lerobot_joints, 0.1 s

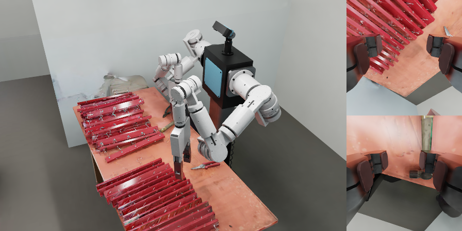R joints 151 -97 39 106 -115 131 69, 236 -148 69, 0 6 -100, 37 -93 -6, 77. L joints -148 -74 113 -107 -70 148 -22, 436 430 204, -9 -2 -100, -67 -73 7, 102. Camera 871 1474 1298, -28 -78 -56, -94 34 0
{"right_j1.pos": 150.6, "right_j2.pos": -97.2, "right_j3.pos": 38.5, "right_j4.pos": 106.2, "right_j5.pos": -114.8, "right_j6.pos": 131.2, "right_j7.pos": 69.2, "right_grip.pos": 76, "left_j1.pos": -148.3, "left_j2.pos": -73.7, "left_j3.pos": 113.4, "left_j4.pos": -107.0, "left_j5.pos": -70.1, "left_j6.pos": 148.1, "left_j7.pos": -22.3, "left_grip.pos": 100}

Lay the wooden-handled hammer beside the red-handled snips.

{"right_j1.pos": 149.3, "right_j2.pos": -96.7, "right_j3.pos": 40.4, "right_j4.pos": 107.3, "right_j5.pos": -115.7, "right_j6.pos": 133.5, "right_j7.pos": 67.0, "right_grip.pos": 76, "left_j1.pos": -148.3, "left_j2.pos": -73.7, "left_j3.pos": 113.4, "left_j4.pos": -107.0, "left_j5.pos": -70.1, "left_j6.pos": 148.1, "left_j7.pos": -22.3, "left_grip.pos": 100}
